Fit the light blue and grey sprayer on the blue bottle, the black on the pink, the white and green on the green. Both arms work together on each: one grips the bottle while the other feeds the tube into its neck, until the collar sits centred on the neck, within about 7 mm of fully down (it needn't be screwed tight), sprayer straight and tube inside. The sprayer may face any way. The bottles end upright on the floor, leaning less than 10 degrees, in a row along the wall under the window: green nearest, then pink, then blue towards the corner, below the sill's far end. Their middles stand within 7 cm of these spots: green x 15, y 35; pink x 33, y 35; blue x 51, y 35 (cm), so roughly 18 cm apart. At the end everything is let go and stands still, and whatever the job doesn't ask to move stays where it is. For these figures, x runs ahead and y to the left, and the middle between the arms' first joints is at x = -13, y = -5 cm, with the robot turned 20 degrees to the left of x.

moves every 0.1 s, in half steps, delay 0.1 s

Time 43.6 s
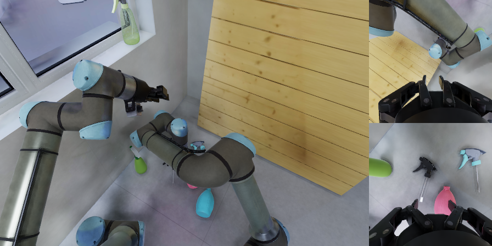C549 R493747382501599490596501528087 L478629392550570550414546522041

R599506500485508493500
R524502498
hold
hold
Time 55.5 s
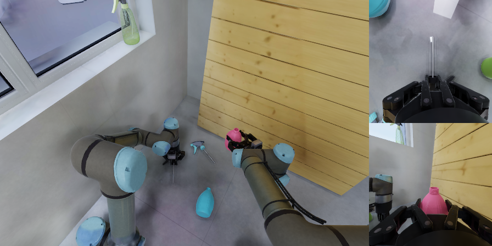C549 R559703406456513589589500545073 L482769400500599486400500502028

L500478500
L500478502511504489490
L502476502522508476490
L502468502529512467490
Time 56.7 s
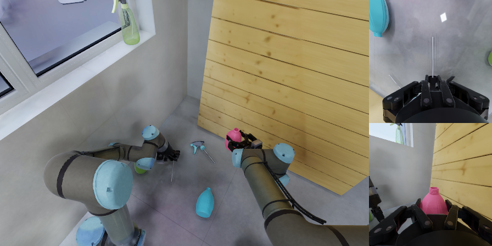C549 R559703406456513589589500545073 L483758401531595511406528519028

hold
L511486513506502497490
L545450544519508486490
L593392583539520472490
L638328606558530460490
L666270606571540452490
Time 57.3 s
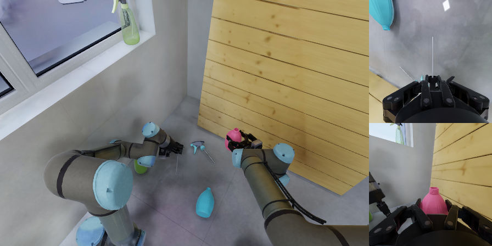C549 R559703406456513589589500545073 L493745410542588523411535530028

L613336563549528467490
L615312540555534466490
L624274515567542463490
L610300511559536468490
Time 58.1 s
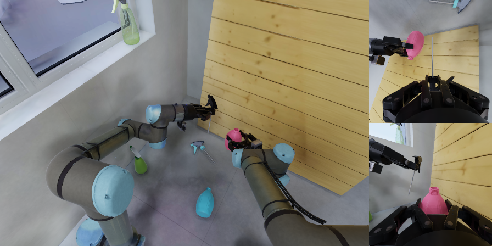C549 R559703406456513589589500545073 L537665416590525536460514591028

L538390444539524486490
L517452472517510494490
L505486489506504497490
hold
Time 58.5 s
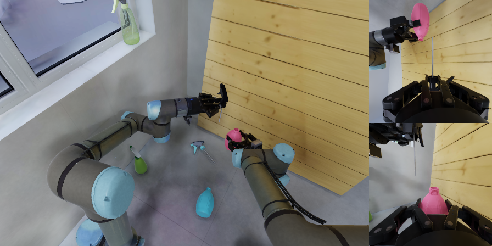C549 R559703406456513589589500545073 L542651410594514530470500595028

hold
hold
hold
R455496517500490500490
R368490542500474500490
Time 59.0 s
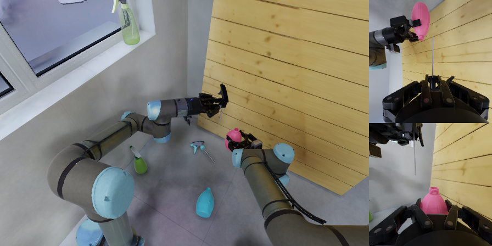C549 R559703406455513588589500545073 L542651409595514529471500596028

R328488550500468500490
R384494530500480498490
R465498508498494500490
hold
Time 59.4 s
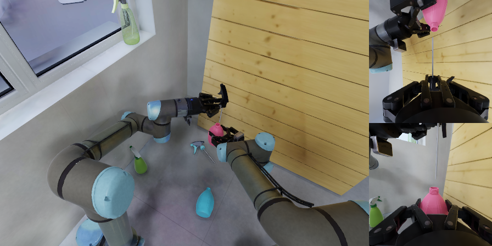C549 R537702413443514581582500558073 L542651409595514529471500596028

hold
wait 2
R502492500502500498490 L496508502
R500484500 L490516505
R498474500 L492526505
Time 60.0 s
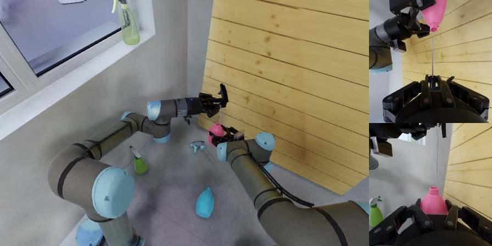C549 R537701413443514581582500558073 L542652410595514529470500596028

R498472500 L496528500
R498474500 L500526498
R498478500 L500524498
R498480500 L500522500
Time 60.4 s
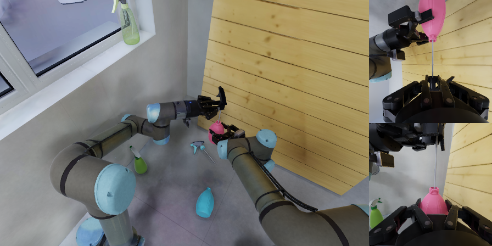C549 R537697413443514581582499558073 L541656410595513529470500596028

R500480500 L500522498
R500482500 L500518498
R500482500 L500516498
R500484500 L502514500
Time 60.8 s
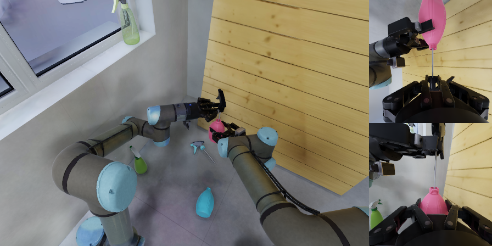C549 R537693413443514581582499558073 L541659410595513529470500596028

R500486500 L500514498
R500488498 L500514498
R500488498 L500514498
R500488500 L502512498
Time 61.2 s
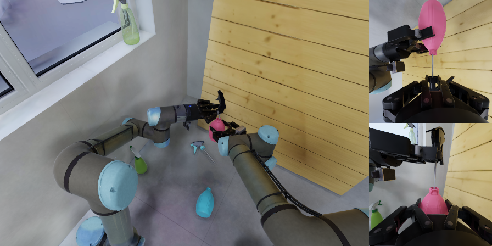C549 R537691413443514581582499558073 L541661410595514529470500596028

R498490500 L502510498
R498492500 L500508498
R500494500 L502508498
R500492500 L502510498
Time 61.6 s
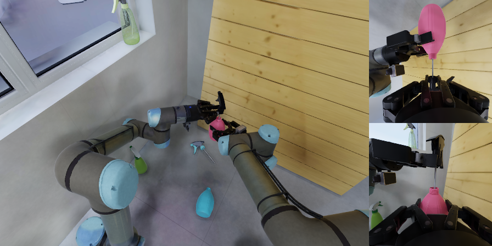C549 R537690413443514581582499558073 L541663410595513529470500596028

R500492500 L502510498
R500492500 L500508498
R500494500 L500508498
R500494500 L500508498
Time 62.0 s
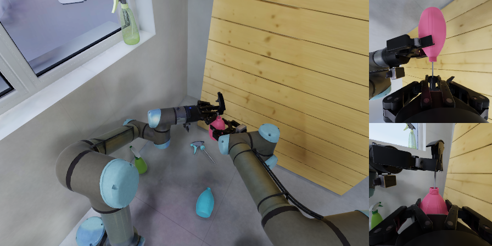C549 R537689413443514581582499558073 L541664410595513529470500596028

R500494498 L502508498
R500492500 L502508498
R500492500 L500508498
R500492500 L500508498
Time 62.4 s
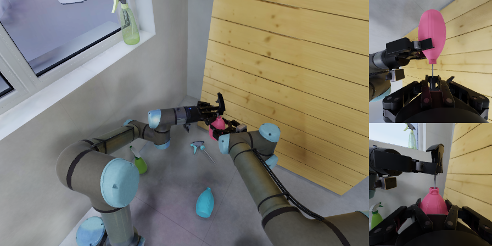C549 R537688413443514581582499558073 L541665410595513529470500596028

R500494498 L500508498
R500494498 L502506498
L502504498
hold
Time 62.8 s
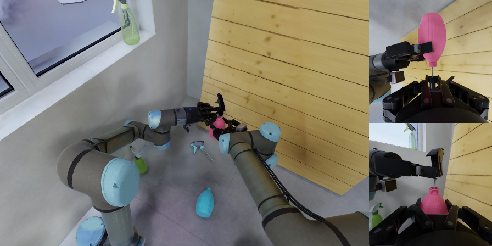C549 R537687413443514581582499558073 L541666410595514529470500596028

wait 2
L500510498
L498516500
L498518500
L498516500
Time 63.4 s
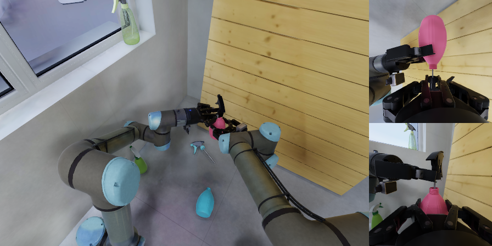C549 R537687413443514581582499558073 L541667410595514529471500596028

L498514500
L498514502
L498512502
L498512502
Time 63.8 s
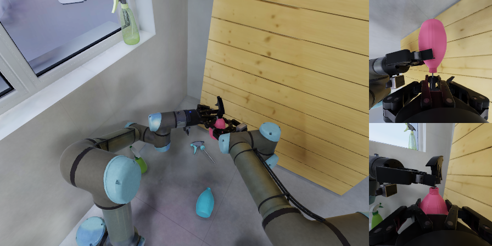C549 R537687413443514581582499558073 L541670410595514529471500596028

L498508500
L498508500
L498506500
L498508500
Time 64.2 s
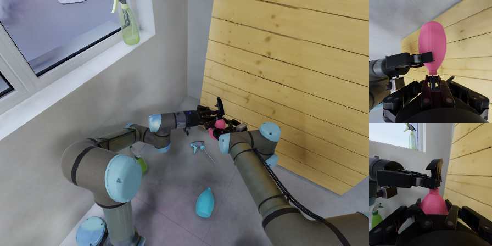C549 R537687413443514581582499558073 L541671410595514529471500596028

L498506500
L498506500
L498504502
L498506502
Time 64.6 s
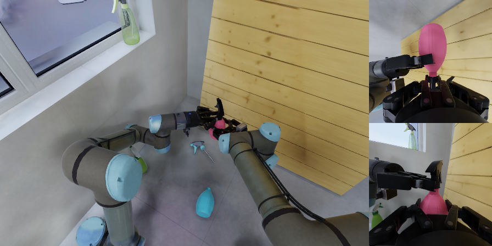C549 R537687413443514581582499558073 L541672410595514529471500596028

L498506502
L500506500
L500506500
L500506500
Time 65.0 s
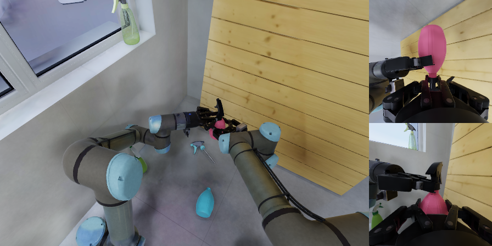C549 R537687413443514581582499558073 L541673410595514529471500596028

L500506500
L500506500
L500506500
L500504500
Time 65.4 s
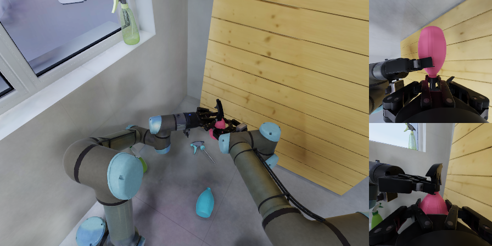C549 R537687413443514581582499558073 L541674410595514529470500596028

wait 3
L500504500
L500506500
L500506500
L500506500
